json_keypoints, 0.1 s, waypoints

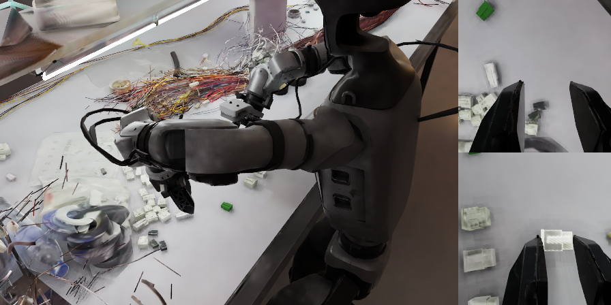R 266 -28 38, 7 63 -77, 99 -13 -2, 23. L 201 213 111, -25 -24 -94, -71 70 0, 33. Camera -156 624 656, 43 -65 -63, -83 -55 0
{"right": {"points": [257.7, -103.3, 130.5, 244.7, -24.9, 38.1, 287.0, -30.5, 37.3]}, "left": {"points": [230.9, 242.2, 223.8, 182.5, 231.8, 111.3, 220.3, 194.4, 111.1]}}

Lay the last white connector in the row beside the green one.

{"right": {"points": [207.5, -33.1, 137.4, 189.5, 43.6, 45.1, 224.9, 43.2, 44.7]}, "left": {"points": [232.0, 241.4, 223.9, 183.7, 231.5, 111.4, 220.7, 193.9, 111.2]}}
